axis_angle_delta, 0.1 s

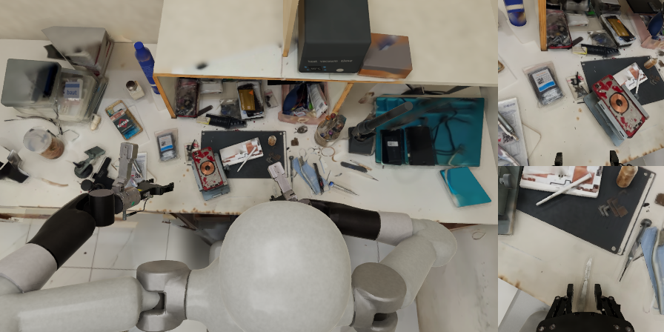R 303 -53 60, 42 20 -88, 46 -89 2, 32. L 310 341 151, 48 -32 -82, -20 -95 25, 69. Camera 54 47 1168, 31 1 -95, 4 -100 0

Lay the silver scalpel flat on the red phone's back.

right position: -3.0 -1.0 -1.7; rotation: -0.12 0.59 -0.79 12.5; gripper: 2.5
left position: -0.1 0.3 -0.3; rotation: 0.81 0.45 0.39 0.7; gripper: 6.9
